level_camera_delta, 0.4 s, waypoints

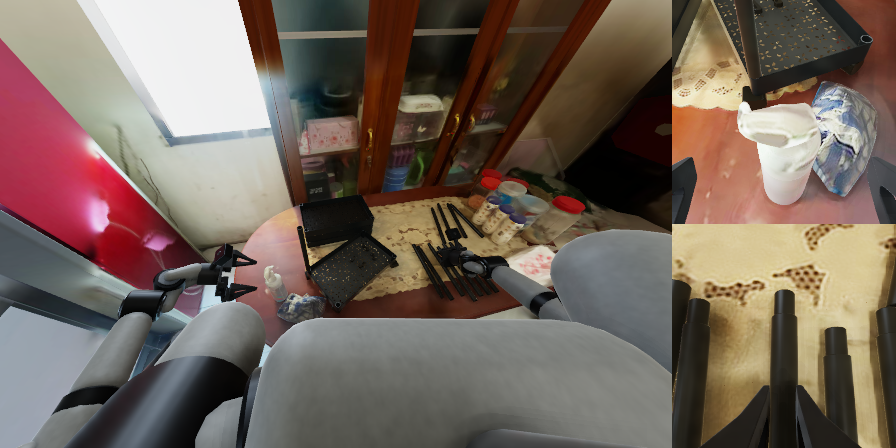R 437 658 466, -13 71 69, 98 1 18, 13. L -255 518 288, 83 50 25, 29 0 -96, 89. Base. Camera 691, 0 72 70, 100 0 0

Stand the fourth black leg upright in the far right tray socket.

R503505503500501499514 L500500500500500500500 B500500500
